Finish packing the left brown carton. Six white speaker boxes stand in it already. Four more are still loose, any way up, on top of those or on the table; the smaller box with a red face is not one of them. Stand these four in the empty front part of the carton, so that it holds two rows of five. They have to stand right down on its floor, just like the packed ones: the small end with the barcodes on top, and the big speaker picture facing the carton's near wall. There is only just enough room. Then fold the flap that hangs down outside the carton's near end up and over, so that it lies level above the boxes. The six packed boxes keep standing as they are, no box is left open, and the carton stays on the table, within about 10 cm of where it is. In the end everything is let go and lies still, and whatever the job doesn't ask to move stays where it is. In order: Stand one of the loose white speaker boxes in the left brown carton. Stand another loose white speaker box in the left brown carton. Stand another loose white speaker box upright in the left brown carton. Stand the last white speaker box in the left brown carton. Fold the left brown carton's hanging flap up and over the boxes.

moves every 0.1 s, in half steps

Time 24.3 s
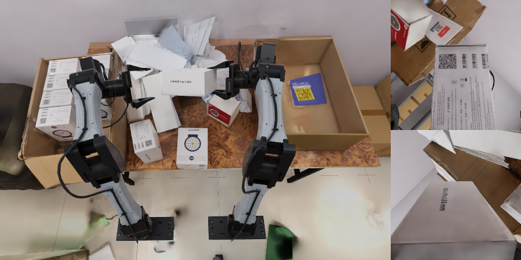C566 R508648366412537529506570429075 L458651363590527535493430571097

R503504501
R501504502
R500504500
R501504502
R501504502
R501504502
R501504502 L527502513501498502500
R501504502 L553502528503500503500
R501504502 L562502530504500505500
R501504502 L567504537
R503504501 L556514535
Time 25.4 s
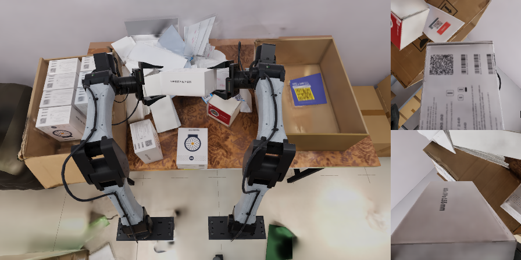C566 R508648366412537529506570429075 L470651366591527532496430571097

R501504502 L542516533499494503500
R501504502 L535516531
R501504502 L529514527
R503504501 L526520522500496500500
L520516518
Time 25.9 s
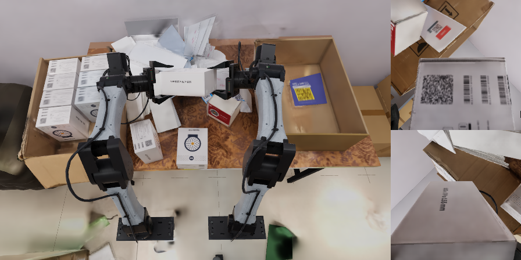C566 R508648366412537529506570429075 L477654369590528532496431572097

L518510517
L514510514
L516510513500496500500
L515510511
L517510510
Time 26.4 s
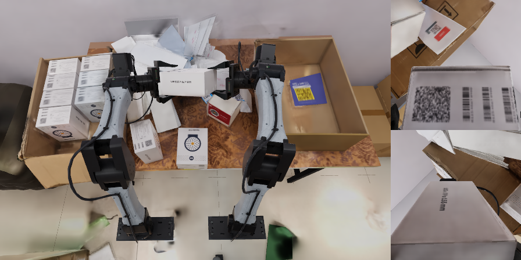C566 R508648366412537529506570428075 L480655371590528532495431573097

L513508510
L508506508
L503502507
L500504506
L500504504
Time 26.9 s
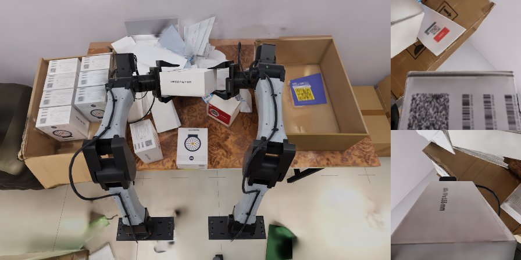C566 R508648366412537529506570428075 L482656371590528533495431573098

L500504504
L499502503
hold
hold
hold
